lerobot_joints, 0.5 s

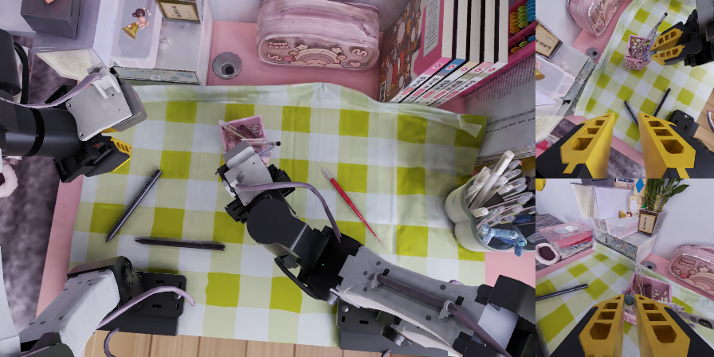R joints 65 76 21 33 26 4, 217 56 133, 75 56 -35, 63 -77 9, 10. L joints 16 69 71 -84 29 74, 214 208 226, 24 -43 -87, -86 -50 1, 29. Camera 49 -8 801, 21 2 -98, 7 -100 0
{"right_j1.pos": 64.5, "right_j2.pos": 76.1, "right_j3.pos": 20.7, "right_j4.pos": 32.8, "right_j5.pos": 25.9, "right_j6.pos": 3.9, "right_grip.pos": 11, "left_j1.pos": 15.8, "left_j2.pos": 69.5, "left_j3.pos": 70.8, "left_j4.pos": -84.1, "left_j5.pos": 29.3, "left_j6.pos": 74.0, "left_grip.pos": 31}

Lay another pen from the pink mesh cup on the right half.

{"right_j1.pos": 66.6, "right_j2.pos": 68.7, "right_j3.pos": 26.7, "right_j4.pos": 21.6, "right_j5.pos": 28.4, "right_j6.pos": 4.6, "right_grip.pos": 3, "left_j1.pos": 15.8, "left_j2.pos": 69.5, "left_j3.pos": 70.8, "left_j4.pos": -84.1, "left_j5.pos": 29.3, "left_j6.pos": 74.0, "left_grip.pos": 32}
